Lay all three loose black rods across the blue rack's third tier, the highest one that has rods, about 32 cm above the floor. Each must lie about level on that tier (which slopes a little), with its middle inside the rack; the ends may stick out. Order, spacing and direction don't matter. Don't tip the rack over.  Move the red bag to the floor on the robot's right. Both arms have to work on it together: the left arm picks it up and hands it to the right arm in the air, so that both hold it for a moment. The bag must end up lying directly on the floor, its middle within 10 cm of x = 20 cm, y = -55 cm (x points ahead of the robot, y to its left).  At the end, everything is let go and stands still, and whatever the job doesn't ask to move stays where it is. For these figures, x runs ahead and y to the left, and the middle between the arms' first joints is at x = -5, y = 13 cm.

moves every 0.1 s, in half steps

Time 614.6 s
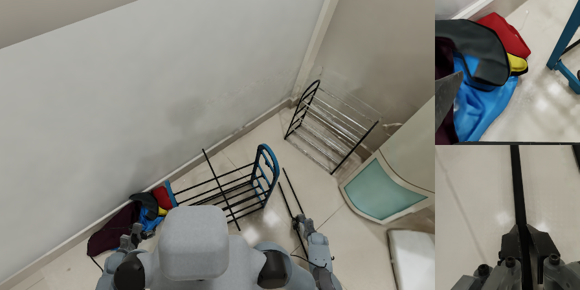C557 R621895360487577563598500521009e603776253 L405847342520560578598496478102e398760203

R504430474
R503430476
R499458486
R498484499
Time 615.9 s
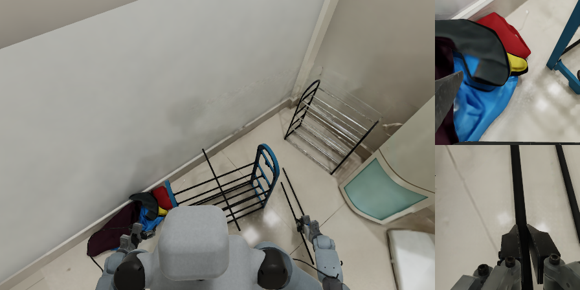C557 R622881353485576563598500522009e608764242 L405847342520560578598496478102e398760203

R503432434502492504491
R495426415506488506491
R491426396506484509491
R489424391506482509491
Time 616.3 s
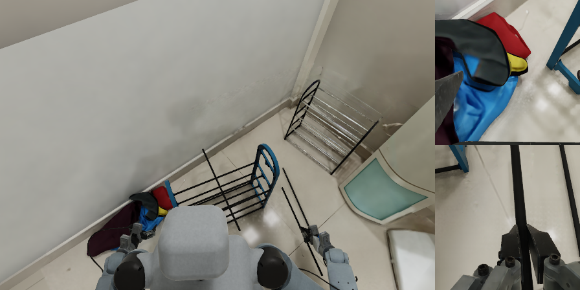C557 R621866336476572565595504531009e610749229 L405847342520560578598496478102e398760203

R487424389505482510491
R479422392506482513491
R466414405505480515491
R455408419504480516491
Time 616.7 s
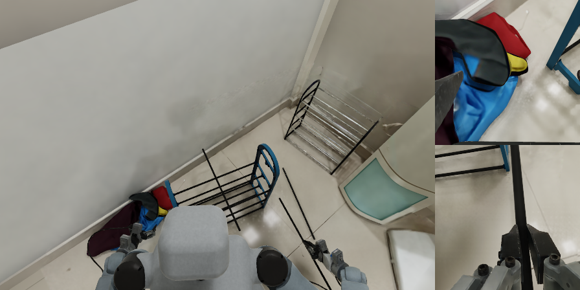C557 R615848315459566563589512544009e608734219 L405847342520560578598496478102e398760203

R436400454504480516491
R422400478501480517491
R406406520497482517491
R401418543493484515491
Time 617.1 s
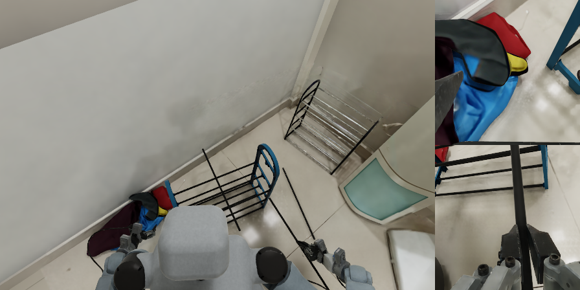C557 R602831312446561558582522553009e607723215 L405847342520560578598496478102e398760203

R394430567493486512491
R396444575492488509491
R395454584490490508491
R398462588489492507491
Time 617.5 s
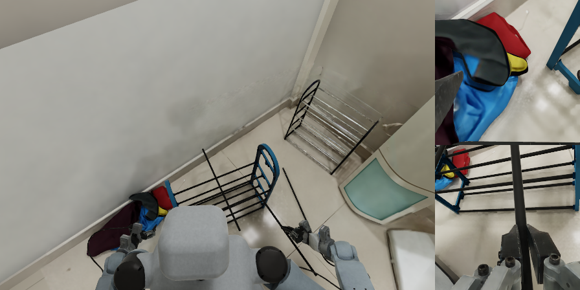C557 R579819329437561548576533556009e613720223 L405847342520560578598496478102e398760203

R397468592491494504491
R399474593491496504491
R397478592491498504491
R398482590490500501491
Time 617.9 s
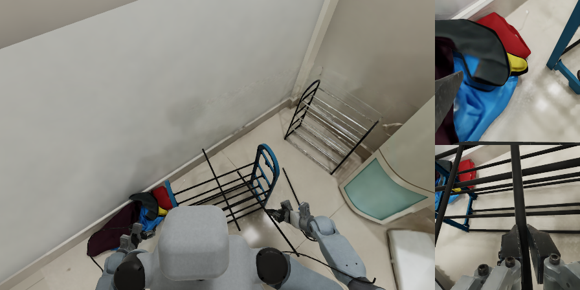C557 R562815347436563544575539554009e621723236 L405847342520560578598496478102e398760203

R394482586493502500491
R394484583494502499491
R392488575496506500491
R391490572498508499491
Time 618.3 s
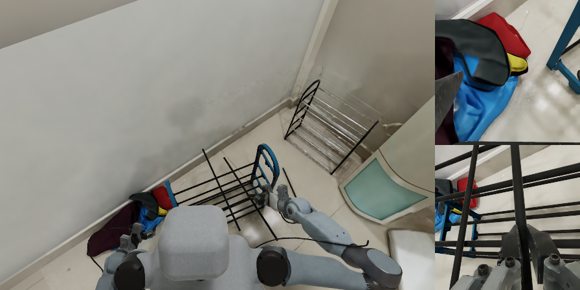C557 R538812368439565545578542546009e628719268 L405847342520560578598496478102e398760203

R399498558497508498491
R407500553499508497491
R422510544499508497491
R429516536499506497491
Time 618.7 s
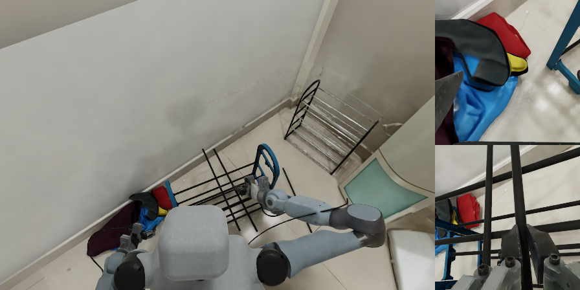C557 R520812379443566548582541540009e623708301 L405847342520560578598496478102e398760203

R447522533501504498491
R461526530500504500491
R481530524
R490526517
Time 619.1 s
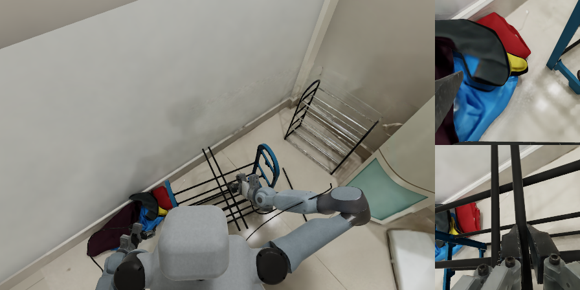C557 R513817384444567549583541538010e617708316 L405847342520560578598496478102e398760203

R500516512501502498517
R501504505503502499517
R501498503502500501514
R500500500
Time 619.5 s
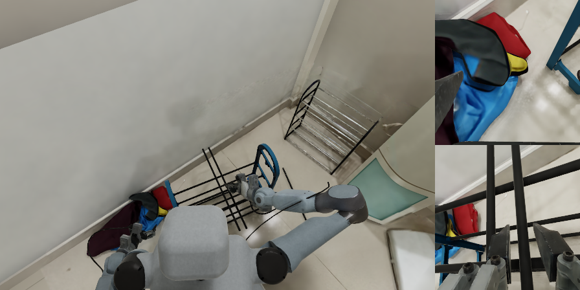C557 R512818385444566550583541538025e616709317 L405847342520560578598496478102e398760203

hold
R502500504
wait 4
R514482492
R526462483501500498500
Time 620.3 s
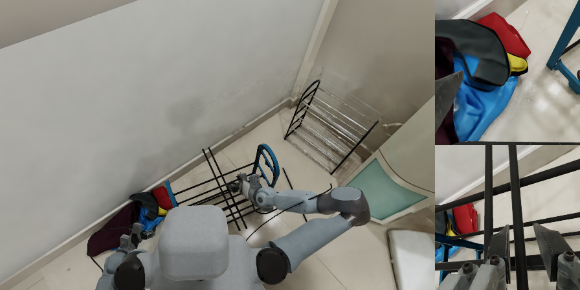C557 R515816385445567550583540538025e618709312 L405847342520560578598496478102e398760203

R551456470505498496500
R570458458506496494500
R596476450508498495500
R608484449510498495500
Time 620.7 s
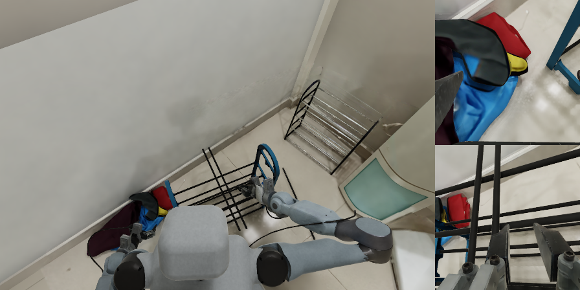C557 R533810376447567552584533543025e627713282 L405847342520560578598496478102e398760203

R617508449511502493500
R616514458516506493500
R621532463517510492500
R623548467515512490500
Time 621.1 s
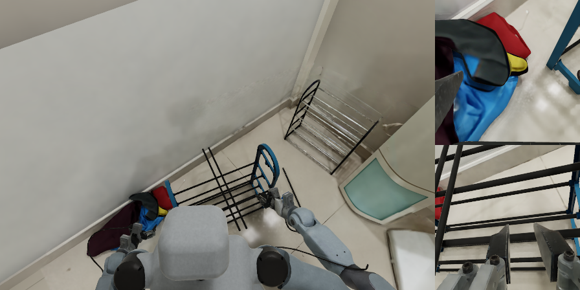C557 R554813368452563560586524544025e624729247 L405847342520560578598496478102e398760203

R617564473515514490500
R617574480514516488500
R613588487511514486500
R610592496509512485500
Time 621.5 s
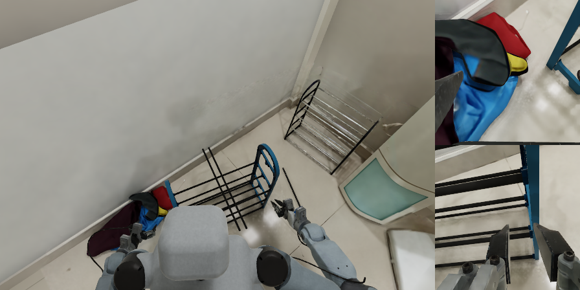C557 R580829364464559573592510537025e620732238 L405847342520560578598496478102e398760203

R608596511505510484500
R605596524503508483500
R604592537500508481500
R602594541496506479500
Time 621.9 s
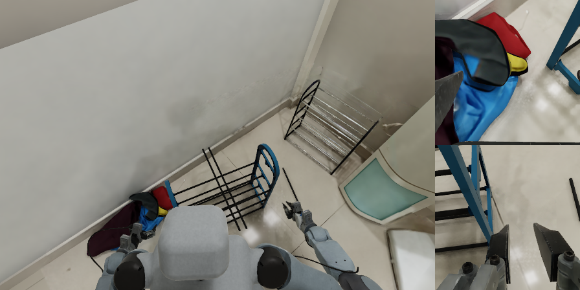C557 R600848370475561575595498533025e621741247 L405847342520560578598496478102e398760203

R600588551494506480500
R600586556493508481500
R595582560490508482500
R592580560487510483500
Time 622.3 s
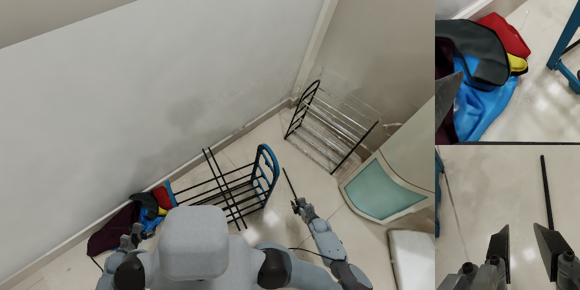C557 R618866380487569571595487529025e618756258 L405847342520560578598496478102e398760203

R582572557489510487500
R573570549490510489500
R558570535492508490500
R546566528495508492500
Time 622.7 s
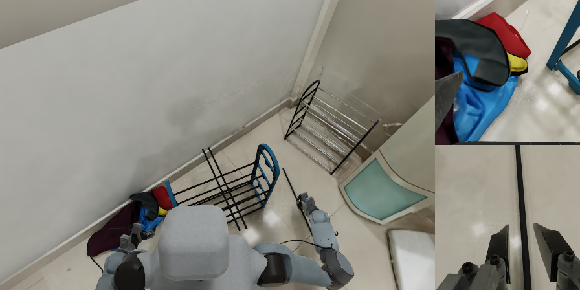C557 R631880390497574567595482525025e612768270 L405847342520560578598496478102e398760203

R533560515495506497500
R525552508
R519526504
R510510499
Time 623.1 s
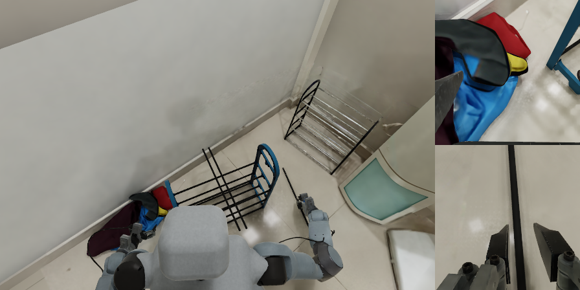C557 R634889391498575566595482523025e607774278 L405847342520560578598496478102e398760203

hold
hold
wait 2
R500520500499500502500
R500542500499500506500
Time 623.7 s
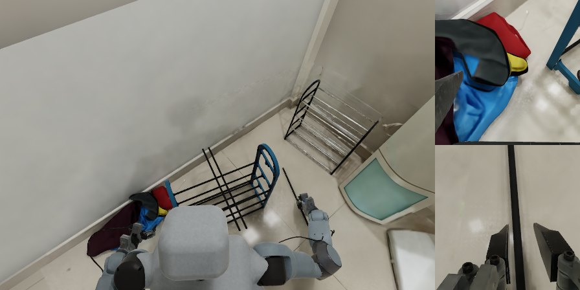C557 R634891392497575566595483524025e605776280 L405847342520560578598496478102e398760203

R505552499
R515550498
R515540498
R512532496
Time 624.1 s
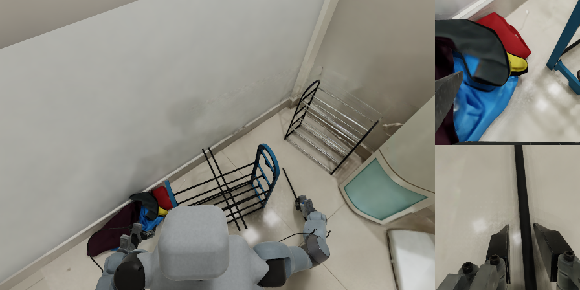C557 R634900392496575566596484524025e599781290 L405847342520560578598496478102e398760203

R512518496
R509510496
R505508496498500499474
R501508494497500501474
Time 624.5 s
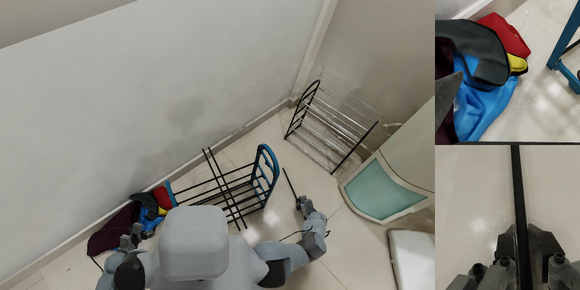C557 R635902392496575566596484524012e597781294 L405847342520560578598496478102e398760203

R501504494499500502485
R502502497500500500491
R499486497498502499491
R496472495498502499491
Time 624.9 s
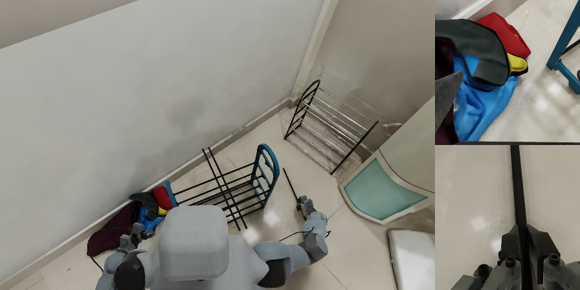C557 R636901391497576564596484523009e599780290 L405847342520560578598496478102e398760203

R496446488
R495430485
R496428479
R495430478
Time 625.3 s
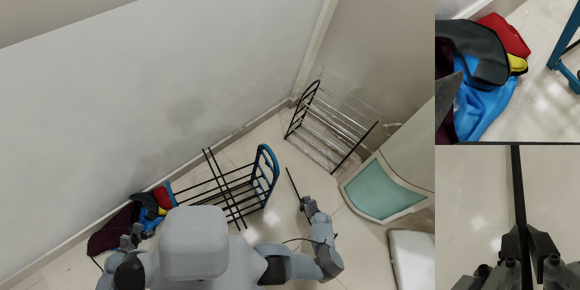C557 R637888386497576565596484523009e608774276 L405847342520560578598496478102e398760203

R493460489
R495484501
R493496503
hold
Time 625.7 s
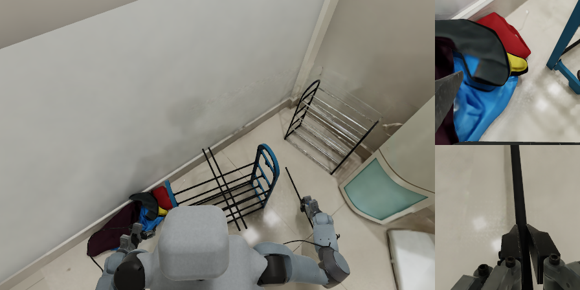C557 R636885385496576565596484524009e610771272 L405847342520560578598496478102e398760203

hold
R503498502
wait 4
R504472481501498503491
R506446464501496505491
R507430434499490509491
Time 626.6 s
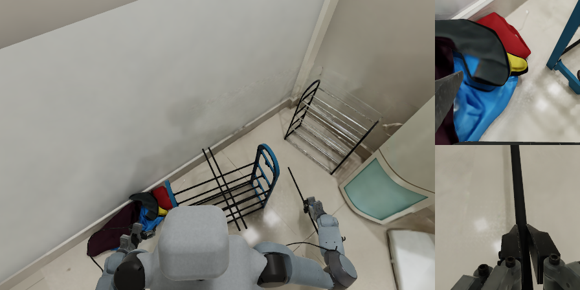C557 R638877380493575566596487525009e615763266 L405847342520560578598496478102e398760203

R496426414501486514491
R499426394500484516491
R495430385498482520491
R494434379498478520491
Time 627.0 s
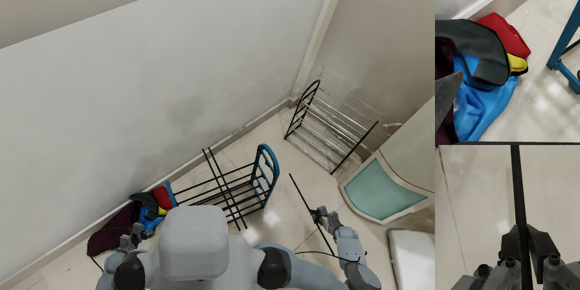C557 R637861360475572565593500536009e622745255 L405847342520560578598496478102e398760203

R495438378498476520491
R489440376498476520491
R489438376497476517491
R473436383498472515491
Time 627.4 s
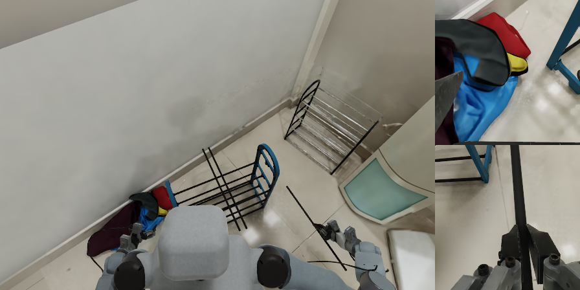C557 R633847335453567557583513553009e624731248 L405847342520560578598496478102e398760203

R461432390498470515491
R432430415498472515491
R410430436499474513491
R385434482499480513491
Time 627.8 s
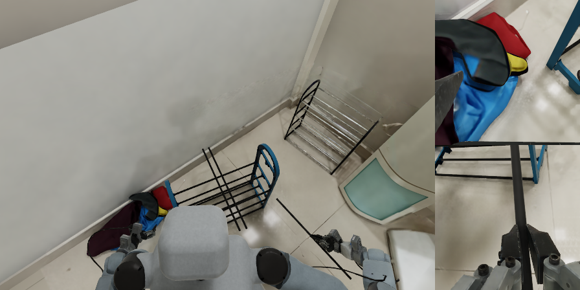C557 R619833320437563546570522568009e622722240 L405847342520560578598496478102e398760203

R377442514499488513491
R370448545500496512491
R375458555498502511491
R374462564499502509491
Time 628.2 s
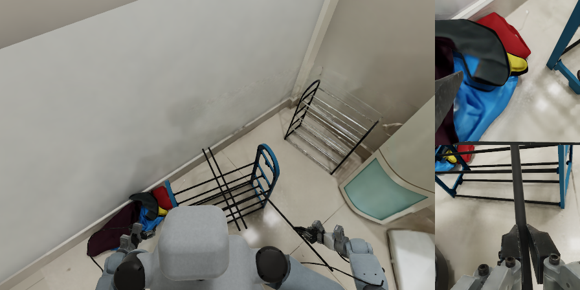C557 R595824329432559544568527568009e620718235 L405847342520560578598496478102e398760203

R378464571498506508491
R378466574496508507491
R380470575496508507491
R381470580496508507491
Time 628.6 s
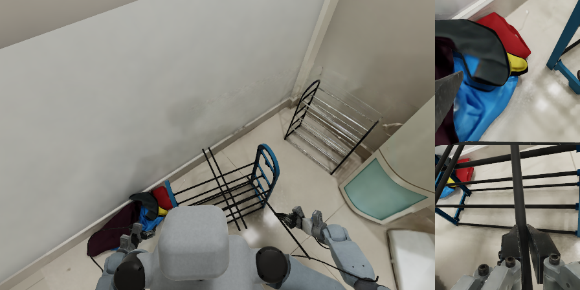C557 R573818346434558548573532561009e622719239 L405847342520560578598496478102e398760203

R382474578495508504491
R382474578493508503491
R383476577492510502491
R386480576492510502491
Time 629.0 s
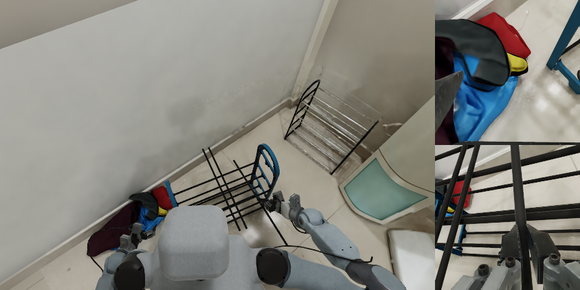C557 R552814364438560551578537551009e626720255 L405847342520560578598496478102e398760203

R387482574490508501491
R397490569489506498491
R407494565491506499491
R425506555492506498491
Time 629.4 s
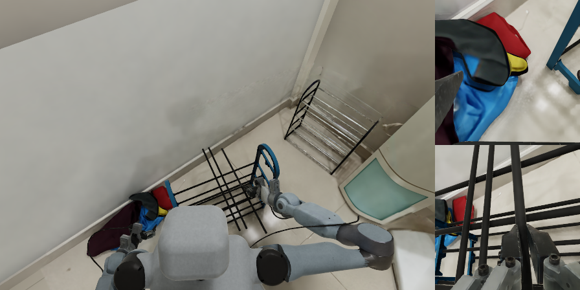C557 R532812379442563551581540543009e627713286 L405847342520560578598496478102e398760203

R436514548492506498491
R455524540492504498491
R465526535495502497491
R483528525
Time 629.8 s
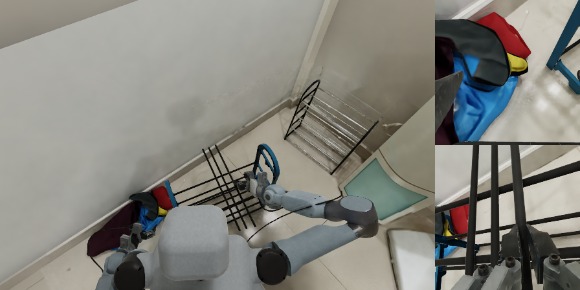C557 R522815388444566550583541539009e621709307 L405847342520560578598496478102e398760203

R491526515
R499518506498502499517
R499506502498502499517
R500502500500500500514
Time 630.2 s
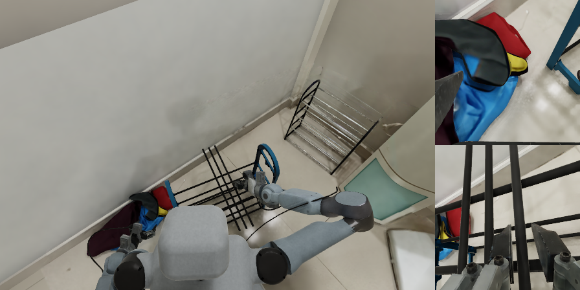C557 R521818389445566550583540538023e620710311 L405847342520560578598496478102e398760203

hold
R499502497
R501504498
hold
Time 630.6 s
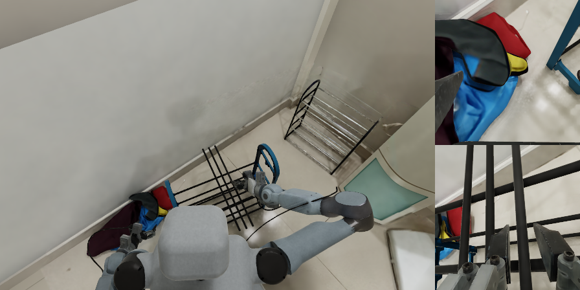C557 R521818389445566550583541538025e620710310 L405847342520560578598496478102e399761203

hold
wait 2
R504474493499500502500 L505492510500492493500
R508450486500500504500 L511484521499484483500
R501420482499500513500 L516468512500476472500
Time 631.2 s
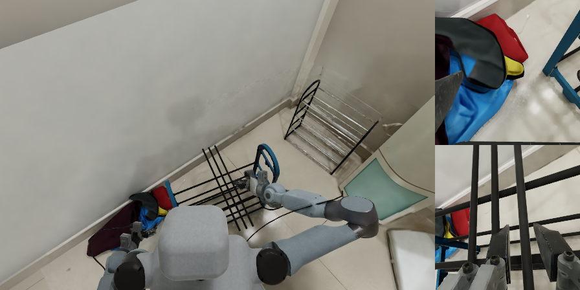C557 R523812387443566550582543537025e622709304 L407845344519559579598486487102e402762202

R496408476496498521500 L511458497500468465500
R484400481498498529500 L507458481499462460500
R473400483500498535500 L506454475499462460500
R452412487503498542520 L502456473497462458500
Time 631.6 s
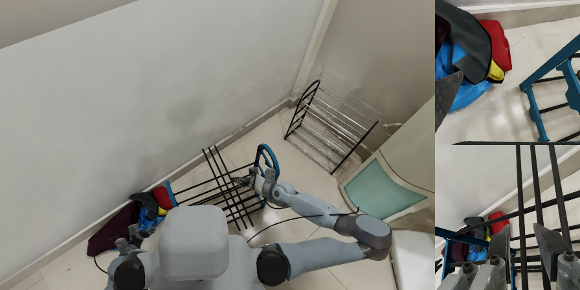C557 R518792383429551548569561538028e627711291 L409837340514555582589457514102e417761196

R436424494508498545520 L500454477496464456500e538466472
R418456500512496542531 L495454481495466455500e512462477
R410478506514496539521 L494460482494468456500
R410502509514496532529 L487464502488472455500
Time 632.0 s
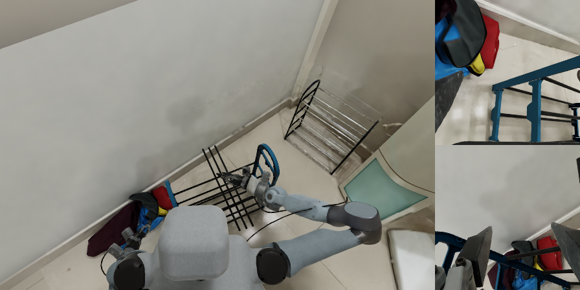C557 R501782385416521550547575547062e622712304 L408829336512555582562431537102e422758193

R411508516513498529520 L483468516482476452500e470516515
R418508516512498523526 L484478553474490461500e399544551
R426506514510498518517 L497504571460504466500
R443500512507500511511 L501518599459510480500
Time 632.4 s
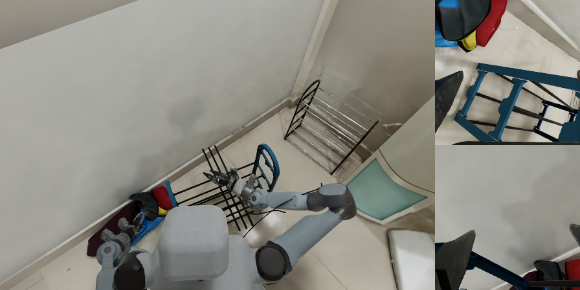C557 R484782387413503550534577554090e612719324 L407828346525570567538429559102e405767207

R455494508505500508500 L507538607455514489500e292532685
R478494505 L515554607458514500500e314502698
R493498503e489492514 L513574594459514510500
R502500504e492488509 L520580590466508514500
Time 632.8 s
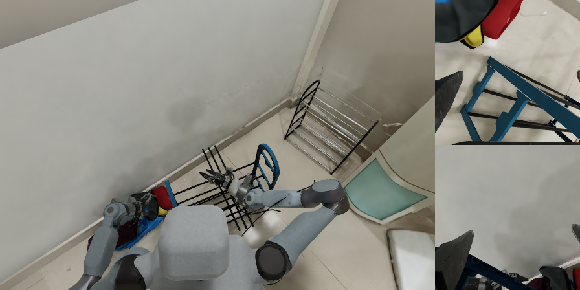C557 R480782388413500550532577555092e609721328 L410841366529587541544450575102e376774245

L517582592470504522500
L524586584472504523500
L524586584474502524500
L519588577477500526500e551528643
